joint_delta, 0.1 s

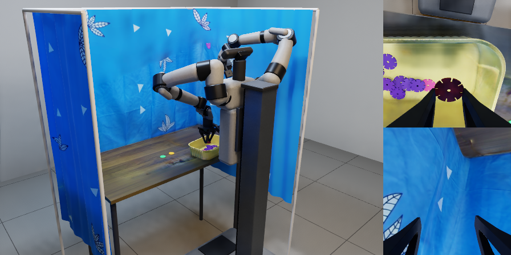R joints -148 58 -119 -106 -17 -34 -59, 362 -245 438, 49 -39 -78, 35 91 -24, 59. L joints -74 28 -102 -122 -30 12 -63, 234 -33 99, 1 0 -100, -15 99 0, 30. Camera -1081 1152 824, 73 -59 -34, -63 -78 0

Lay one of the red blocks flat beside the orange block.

R500500500500500500500501 L500500501501500496499495
